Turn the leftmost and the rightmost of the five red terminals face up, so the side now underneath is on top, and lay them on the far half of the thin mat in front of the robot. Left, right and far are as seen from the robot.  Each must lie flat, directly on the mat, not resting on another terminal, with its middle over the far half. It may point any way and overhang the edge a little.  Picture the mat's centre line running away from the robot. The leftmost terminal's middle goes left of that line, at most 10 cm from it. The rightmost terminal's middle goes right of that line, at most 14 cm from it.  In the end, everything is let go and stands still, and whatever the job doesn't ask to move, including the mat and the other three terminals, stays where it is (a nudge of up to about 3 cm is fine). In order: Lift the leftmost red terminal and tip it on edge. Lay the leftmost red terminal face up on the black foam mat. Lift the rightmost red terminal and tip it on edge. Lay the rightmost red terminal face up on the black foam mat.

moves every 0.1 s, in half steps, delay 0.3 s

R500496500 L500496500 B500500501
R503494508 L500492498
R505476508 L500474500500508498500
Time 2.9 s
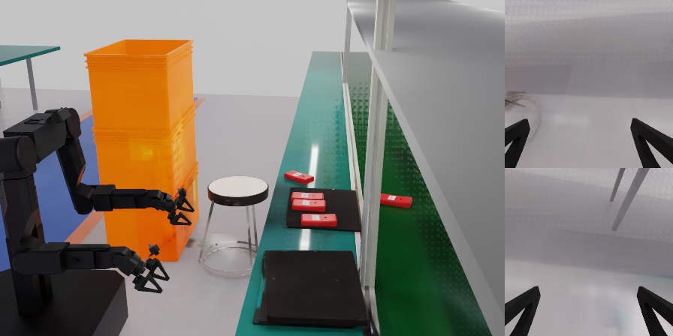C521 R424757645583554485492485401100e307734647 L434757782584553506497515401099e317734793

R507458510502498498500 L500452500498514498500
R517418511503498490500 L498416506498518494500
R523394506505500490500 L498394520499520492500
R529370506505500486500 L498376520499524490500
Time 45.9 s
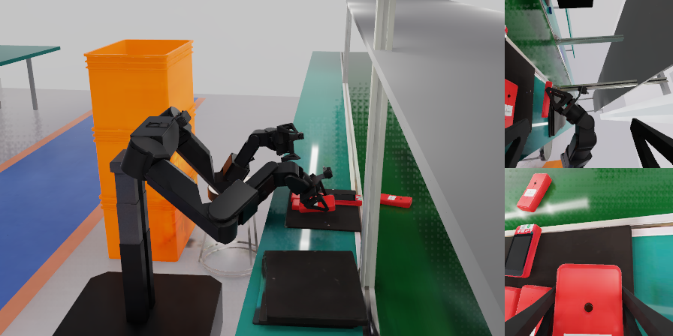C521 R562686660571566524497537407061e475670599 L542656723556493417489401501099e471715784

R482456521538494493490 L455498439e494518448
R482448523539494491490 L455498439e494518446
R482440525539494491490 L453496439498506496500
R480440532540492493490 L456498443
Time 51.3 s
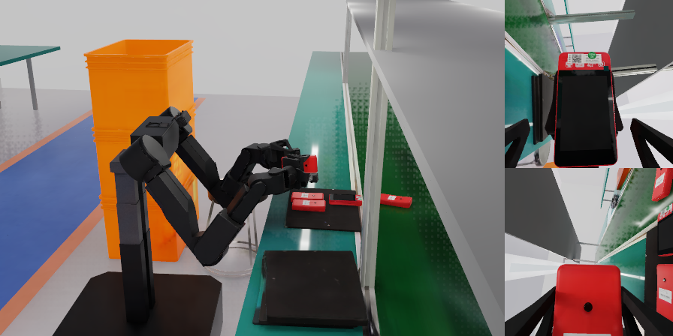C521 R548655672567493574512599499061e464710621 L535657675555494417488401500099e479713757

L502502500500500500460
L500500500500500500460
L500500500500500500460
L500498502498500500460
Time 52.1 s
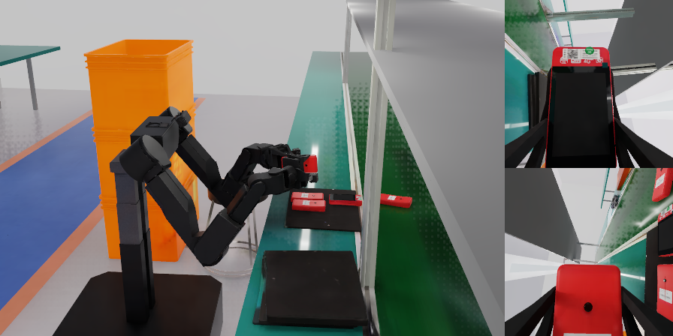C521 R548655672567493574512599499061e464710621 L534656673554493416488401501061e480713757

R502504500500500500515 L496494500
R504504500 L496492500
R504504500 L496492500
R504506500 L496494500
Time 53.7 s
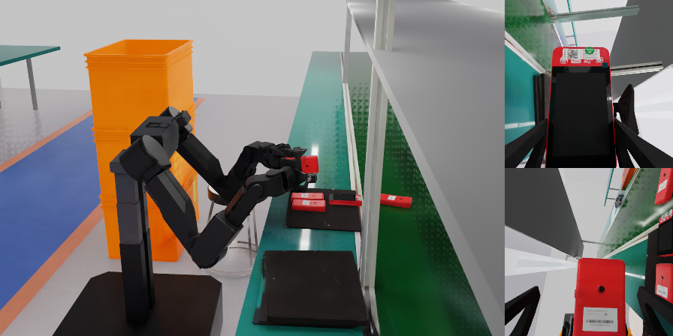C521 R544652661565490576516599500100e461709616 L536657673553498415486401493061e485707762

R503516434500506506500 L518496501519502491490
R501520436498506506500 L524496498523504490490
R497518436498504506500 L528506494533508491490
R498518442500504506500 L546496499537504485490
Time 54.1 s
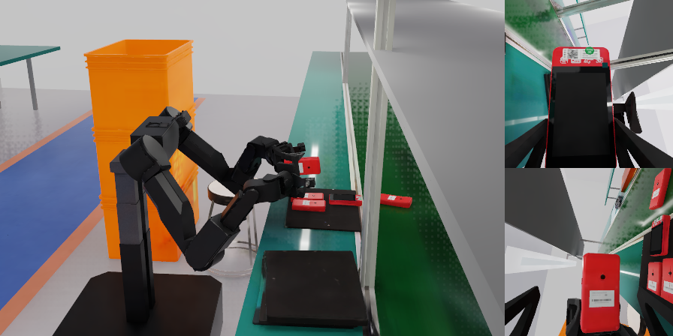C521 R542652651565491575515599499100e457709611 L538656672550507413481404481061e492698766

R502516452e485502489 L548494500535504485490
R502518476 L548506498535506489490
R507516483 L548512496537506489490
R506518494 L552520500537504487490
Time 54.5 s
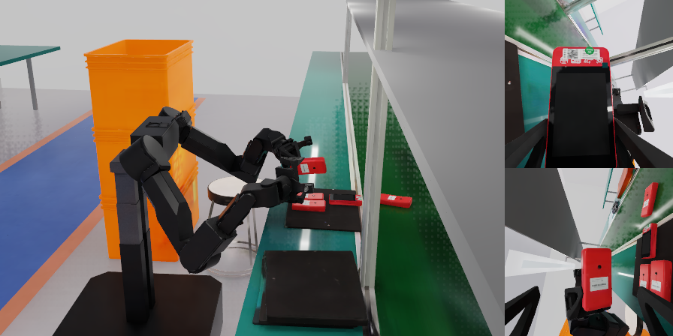C521 R541652642565491575515599499100e454708607 L544657671544525414472413460061e500683771

R506518494 L552526500537504487490
R506518494 L552540500537504489490
R506518494 L554546500537504489490
R506518494 L552556500535504489490e508464475
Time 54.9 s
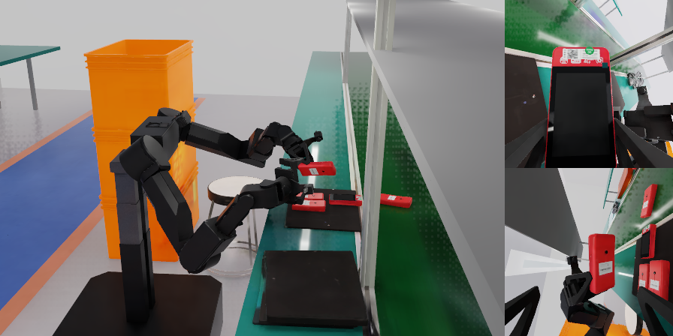C521 R541652641566491575515599499100e454708607 L552661669541545421460431440061e506665772

R506514494 L550560496535504489490e508472467
R504506496 L527542492520502497490
L519534481519504493490
L520542476527510490490
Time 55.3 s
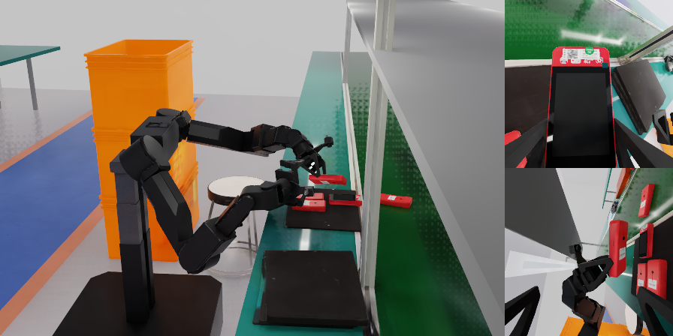C521 R541654640566492574513599499100e453708607 L562671671543559432454450427061e507657770

L519538481522506494490
L523542484523504492490
L527552486531508490490
L525556482535508489490
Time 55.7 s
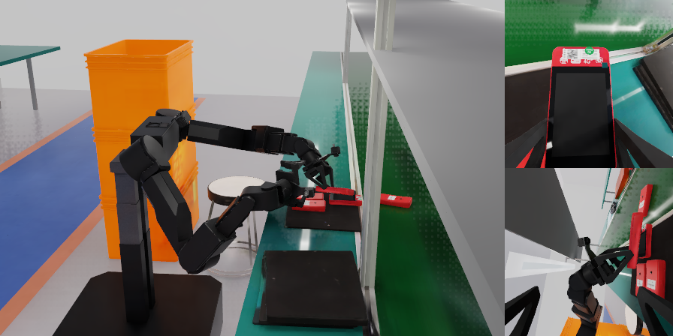C521 R541654640566492574513599499100e453708607 L567681670544568442448466421061e508653764

L523550482533508489490
L517538485527506492490
L515528487521504492490e499498456
L507524487516504493490e498506468
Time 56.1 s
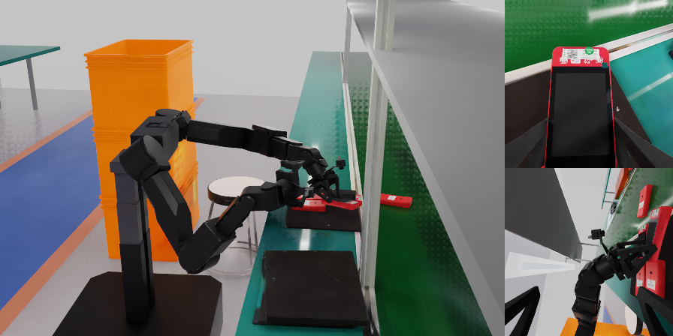C521 R541654640566492574513599499100e453708607 L572692669546577456442489420061e509650756

L501528484508502497490
L493532483
L491532483
L489532483
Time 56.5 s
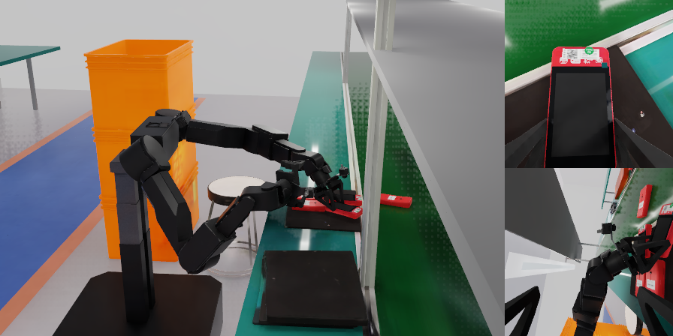C521 R541654640566492574513599499100e453708607 L575696670549579463441499420061e509650752

L489526483
L489524481
L489522481
L487528481
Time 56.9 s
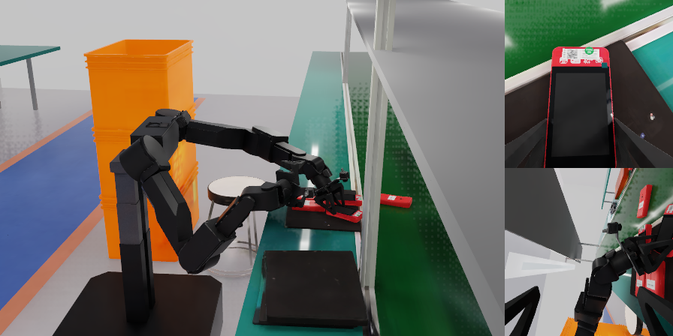C521 R541654640566492574513599499100e453708607 L576699670549579464441499419061e509651751

L487526483
L487524483
L487524483
L487522483
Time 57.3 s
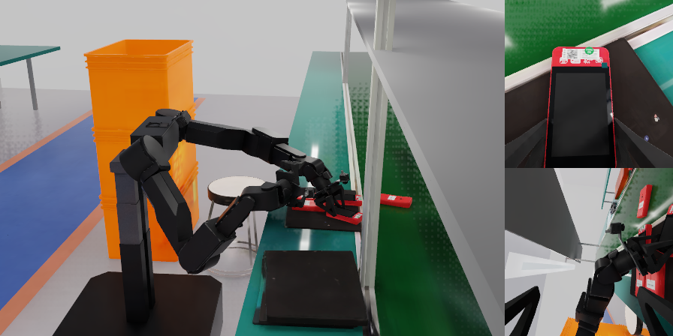C521 R541654640567492574513599499100e453708607 L576700670549579463441500420061e508652751

L485522483
L485522483
L485522483
L485522483
L485522483
L485522483
L485522485
L487520487
L487518489
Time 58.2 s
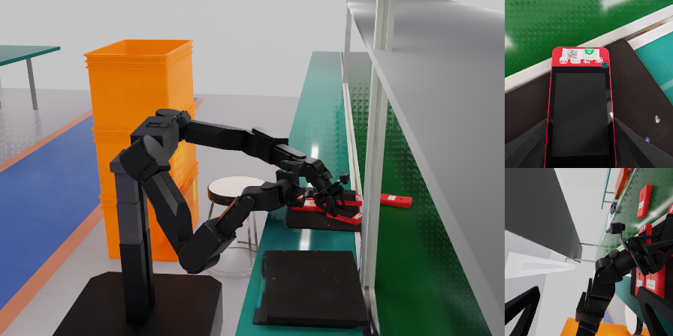C521 R542654640566492574513599499100e453708607 L576700670550578463441500419061e508652750

L487518489
L487518489500502504518
L487518489500502504518
L487518489500502504516
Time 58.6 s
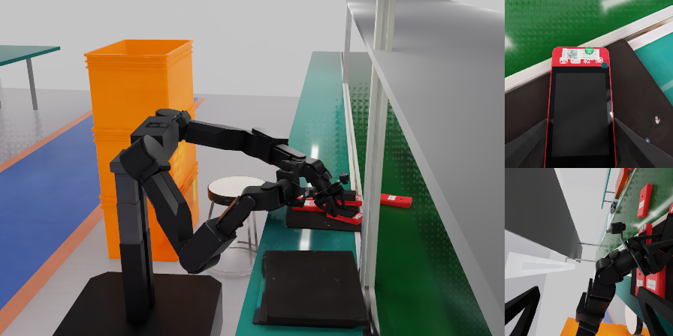C521 R542654640566492574513599499100e453708607 L576700670550578463441500419061e508652750

L493508492
L496504496
L496504496
L496504496
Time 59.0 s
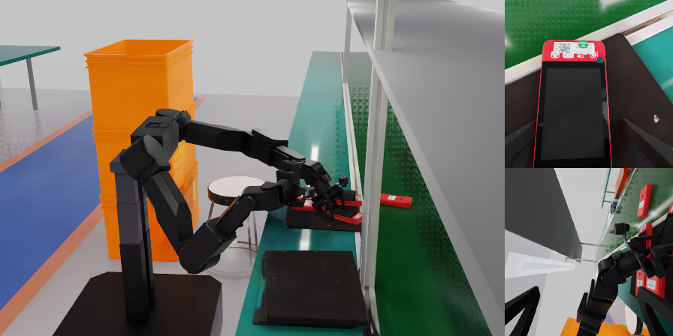C521 R542654640566492574513599499100e453708607 L575702669549579463440499420077e508653750

L496498496
L496494498
L494468498
L492444501
L486412507
L479388510498504494500
L473388520496504494500
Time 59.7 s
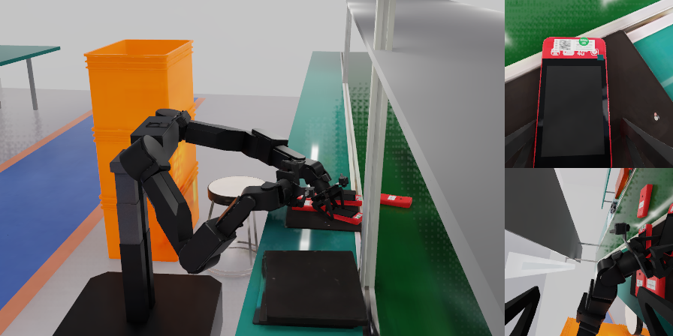C521 R542654640566492574513599499100e453708607 L574701669547581465441500419077e508651751

L468402530496502496500
L464432529
L466444523496504496500e499490546
L475460514e498498532
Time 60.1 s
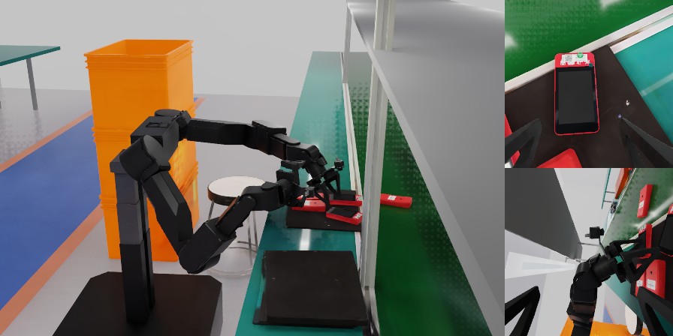C521 R542654640566492574513599499100e453708607 L569685672548581465441501419077e509644756

L486472507496504496500
L495486508
L501486512
L501488512
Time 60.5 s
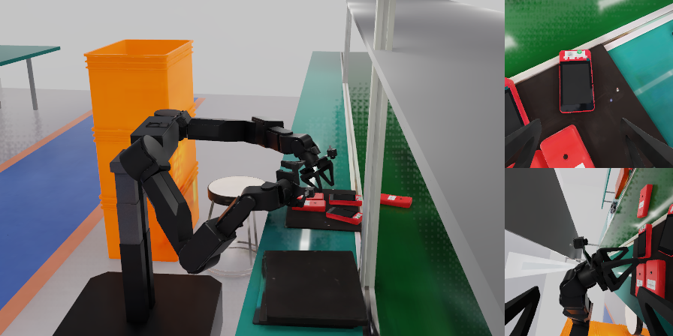C521 R542654640566492574513599499100e453708607 L564679674548580463439500421077e509642761

L501486512
L501486510
L501486510
L501486510
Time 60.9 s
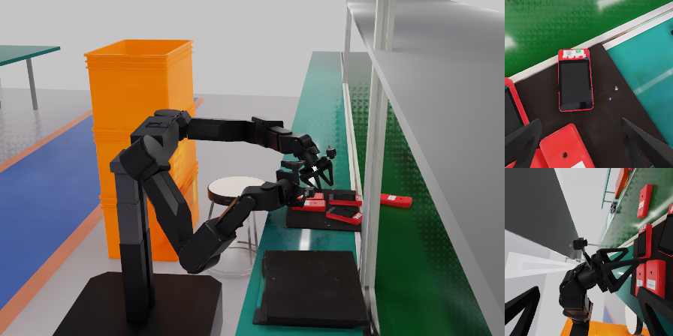C521 R542654640566492574513599499100e453708607 L563679674548580463439500421077e509642762

L501488510
L501486510
L503490508
L500490504
L500490504
L500490504
L500492504
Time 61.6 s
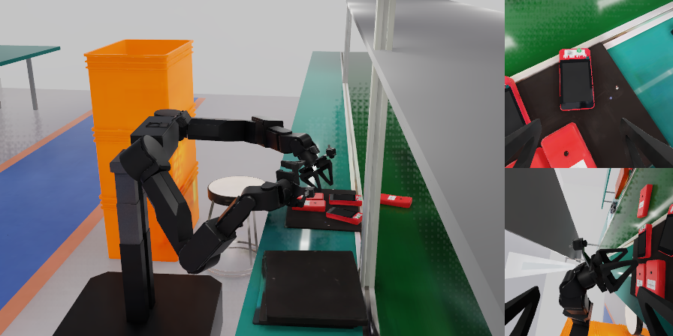C521 R542654640566492574513599499100e453708607 L563678675548580463439500421077e509642762

L500492504
L500494504
L500494504
L500494504
L502494504
L502496502
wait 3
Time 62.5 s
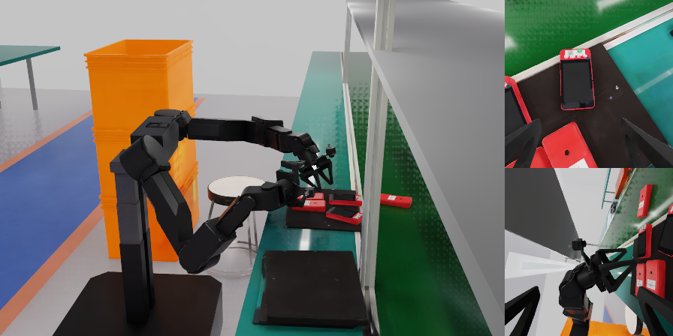C521 R542654640566492574513599499100e453708607 L564678675548579463439499421077e509642763

hold
hold
hold
hold
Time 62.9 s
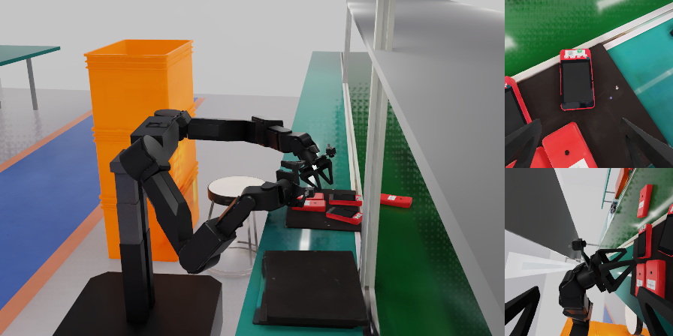C521 R542654640566492574513599499100e453708607 L564678675548579463439499421077e509642763

hold
hold
hold
hold
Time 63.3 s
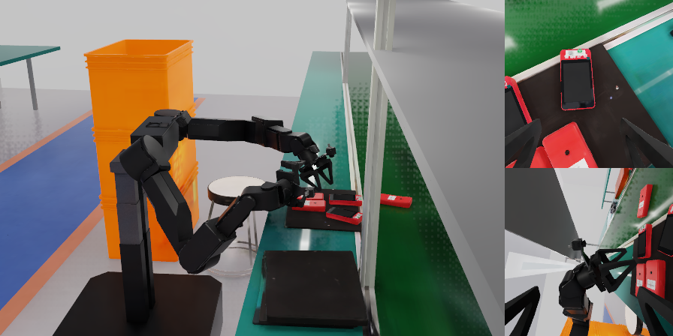C521 R542654640566492574513599499100e453708607 L564678675548579463439499421077e509642763

hold
hold
hold
hold
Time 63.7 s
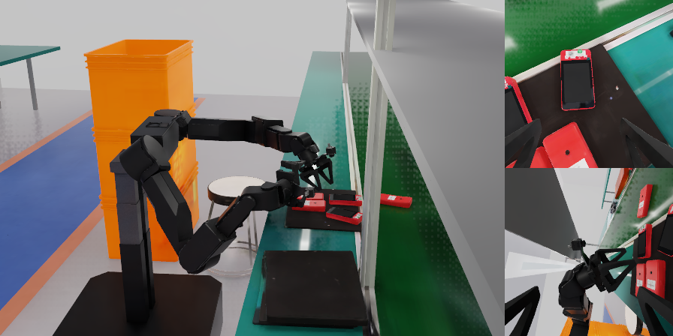C521 R542654640566492574513599499100e453708607 L564678675548579463439499421077e509642763

done
